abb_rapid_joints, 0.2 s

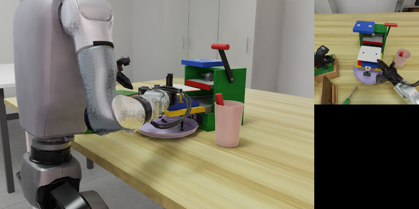R joints -2 -22 26 -10 -70 -7 -1, 306 -26 130, 82 58 -2, -2 0 -100, 3. L joints -36 82 -49 -1 -69 23 -13, 337 229 109, 66 -32 -68, 50 86 9, 23. Camera -265 -676 291, 61 76 -22, 78 -62 0
T_ROB_R: MoveAbsJ [-1.6,-22.3,25.9,-10.1,-70.5,-7.3,-1.4], vmax, fine, tool0;
T_ROB_R: g_MoveTo 2.7;
T_ROB_L: MoveAbsJ [-36.0,81.9,-48.8,-0.6,-68.7,22.6,-13.3], vmax, fine, tool0;
T_ROB_L: g_MoveTo 22.8;

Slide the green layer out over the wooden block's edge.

T_ROB_R: MoveAbsJ [-1.6,-22.2,26.1,-10.3,-70.6,-7.2,-1.3], vmax, fine, tool0;
T_ROB_R: g_MoveTo 0.0;
T_ROB_L: MoveAbsJ [-36.0,80.3,-49.5,1.8,-67.6,22.7,-13.4], vmax, fine, tool0;
T_ROB_L: g_MoveTo 23.9;
